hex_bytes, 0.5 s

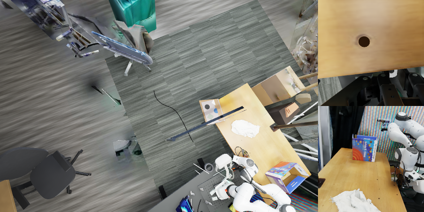R 832 2075 -214, -8 100 -4, 37 0 -93, 20. Camera 2015, 0 98 19, 100 0 0

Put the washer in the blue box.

81E84C30D76174F842FF0
